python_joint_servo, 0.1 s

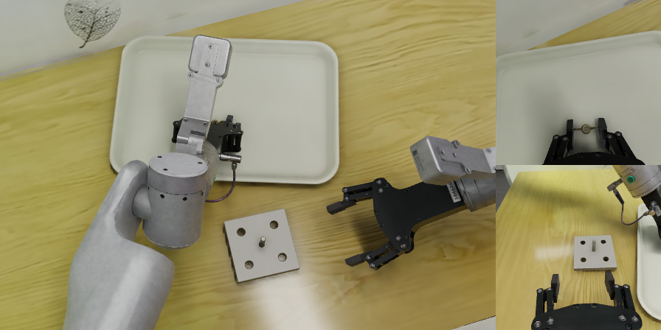R joints 13 57 -45 -85 33 -16 59, 319 -136 74, 3 91 -41, 100 -3 0, 60. L joints -25 7 45 -75 -34 42 18, 531 -28 22, 63 -31 -71, -45 -89 -1, 32. Camera 120 55 885, 36 -12 -92, -30 -95 0
right.servo_j([0.235, 0.986, -0.783, -1.483, 0.583, -0.287, 1.035])
right.gripper.move(0.060)
left.servo_j([-0.439, 0.117, 0.789, -1.302, -0.598, 0.736, 0.306])
left.gripper.move(0.032)

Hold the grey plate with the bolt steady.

right.servo_j([0.235, 0.987, -0.783, -1.484, 0.583, -0.287, 1.035])
left.servo_j([-0.451, 0.122, 0.810, -1.297, -0.622, 0.727, 0.315])
left.gripper.move(0.021)
